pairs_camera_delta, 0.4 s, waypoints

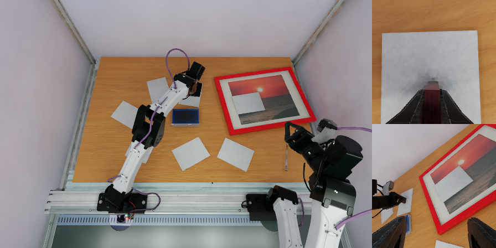R 365 15 668, -9 -64 77, 81 40 43, 54. L 30 -175 1019, 10 -7 99, 98 18 -8, 10. Camera 891, 1 -41 -91

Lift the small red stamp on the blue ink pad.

R: position x=+0 y=+0 z=+0 rotation rx=+0.1 ry=+0.1 rz=+0.0 grip=+1 | L: position x=-4 y=-16 z=-40 rotation rx=+1.8 ry=+0.0 rz=+2.8 grip=-6
